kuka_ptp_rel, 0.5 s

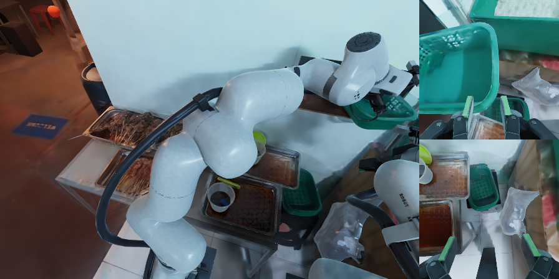R joints -3 -62 -8 -161 -4 126 -4, 348 -322 484, 46 0 -89, -2 -100 -1, 91. L joints -20 21 -29 -82 2 142 36, 573 -315 576, 36 -56 -75, -93 -28 -25, 43. Camera -154 82 1055, 63 19 -75, 29 -96 0

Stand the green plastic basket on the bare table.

L: PTP_REL {A1 0.18, A2 -0.09, A3 -0.05, A4 -0.17, A5 -0.32, A6 -0.07, A7 0.10}
L: GRIP(43.9)
